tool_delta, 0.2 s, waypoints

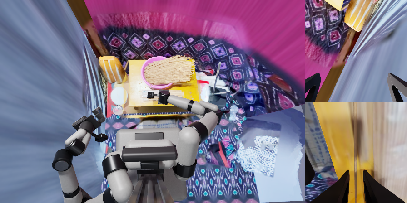R 87 1181 387, 0 100 0, 10 0 99, 19. L -276 790 195, -6 62 78, -83 41 -38, 89. Camera 1196, 1 95 31, 100 -1 0

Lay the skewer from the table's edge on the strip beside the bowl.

R501499504500500500499 L498501499
